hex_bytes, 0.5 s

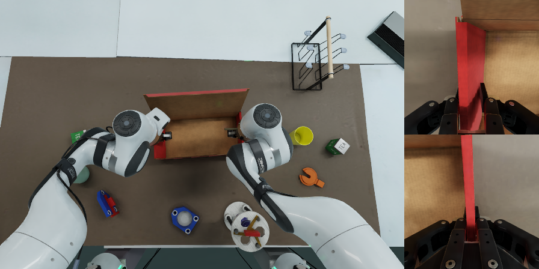R 182 844 119, 1 100 0, 100 -1 3, 10. L -159 841 103, 4 100 1, 100 -4 8, 28. Camera 882, 2 99 15, 100 -2 0

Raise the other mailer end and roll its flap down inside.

7FD800800800800800FF48057FF8097FA8077F8FF7
